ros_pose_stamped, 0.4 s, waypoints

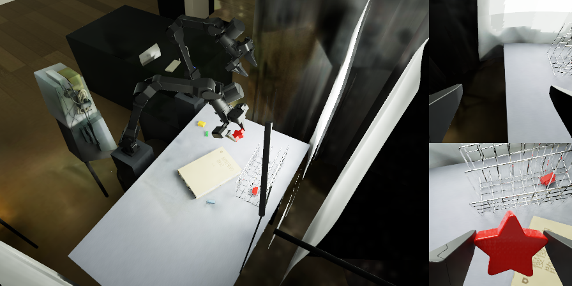R 457 -32 184, 58 6 -81, -9 -99 -14, 59. L 352 255 291, 78 0 -63, 0 -100 0, 86. Camera 787 -735 1033, -35 54 -76, 84 53 0
right_pose: {position: {x: 0.4575, y: -0.0320, z: 0.1841}, orientation: {x: -0.950, y: 0.064, z: -0.300, w: 0.053}}
right_gripper: {position: 0.0587}
left_pose: {position: {x: 0.3516, y: 0.2547, z: 0.2908}, orientation: {x: -0.903, y: 0.000, z: -0.431, w: 0.002}}
left_gripper: {position: 0.0860}

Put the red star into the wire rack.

right_pose: {position: {x: 0.5610, y: -0.0436, z: 0.2466}, orientation: {x: -0.881, y: -0.085, z: -0.464, w: -0.040}}
right_gripper: {position: 0.0179}
left_pose: {position: {x: 0.3516, y: 0.2548, z: 0.2908}, orientation: {x: -0.902, y: -0.001, z: -0.431, w: 0.002}}
